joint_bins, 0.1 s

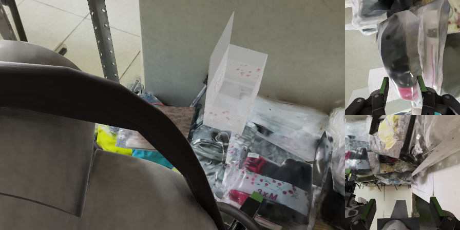R joints -7 -90 -8 -168 -4 107 -7, 243 -333 649, 48 0 -88, 0 -100 0, 90. L joints -100 22 30 -152 114 122 -84, 338 -64 339, 94 -15 -31, -30 5 -95, 52. Camera -47 -52 1099, 56 24 -79, 39 -92 0

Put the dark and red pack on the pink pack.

128 128 128 128 128 128 128 254 128 131 127 129 128 128 126 35
